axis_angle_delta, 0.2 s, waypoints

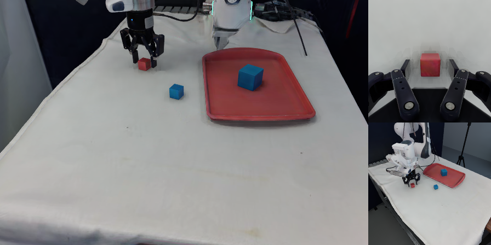R 366 -253 20, 0 0 -100, -34 -94 0, 64. Camera 1215 9 447, -79 -13 -60, -15 99 -2

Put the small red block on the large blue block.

position: 0.0 -0.2 -0.2; rotation: 0.53 -0.70 0.48 0.2; gripper: 2.3
